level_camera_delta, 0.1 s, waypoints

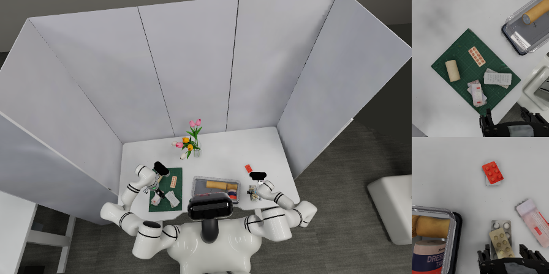R 283 1426 404, 0 98 21, 100 0 0, 60. L -305 1252 355, 0 100 -1, 76 0 -65, 61. Camera 1469, -2 86 50, 100 2 0

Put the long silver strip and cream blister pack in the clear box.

R499505501500500500501 L500500500500500500500
